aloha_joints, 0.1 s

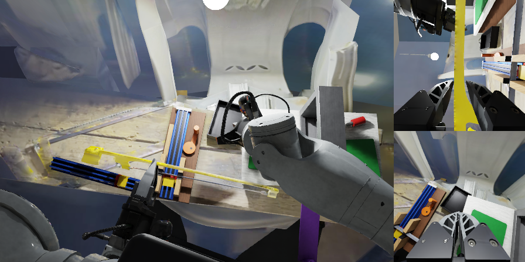R joints -46 -60 4 -98 89 37 -46, 375 20 132, 36 26 -90, 58 -81 0, 0. L joints 137 -93 -86 -82 90 6 55, 217 171 152, 100 6 -2, -2 -1 -100, 25. Camera 88 22 992, 27 10 -96, 35 -94 0
[2.388, -1.625, -1.494, -1.432, 1.575, 0.098, 0.952, 0.32, -0.800, -1.053, 0.072, -1.707, 1.547, 0.644, -0.797, 0.00]

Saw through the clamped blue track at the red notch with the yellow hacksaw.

[2.377, -1.644, -1.447, -1.416, 1.586, 0.137, 0.946, 0.00, -0.800, -1.053, 0.072, -1.707, 1.547, 0.644, -0.797, 0.00]
